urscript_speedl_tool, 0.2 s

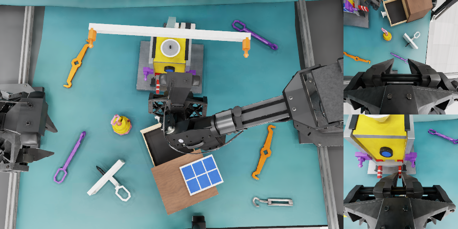R 26 717 212, 6 69 72, 100 -1 -7, 7. L -264 570 55, 38 92 -12, 3 -14 -99, 45. Camera 778, 0 98 20, 100 0 0

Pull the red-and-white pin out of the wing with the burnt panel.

speedl(in_tool([-0.028, 0.000, -0.033, 0.00, 0.00, 0.00]), a=5) # right
rq_move(255) # right
speedl(in_tool([-0.002, 0.002, 0.001, 0.00, 0.00, 0.00]), a=5) # left
rq_move(70) # left
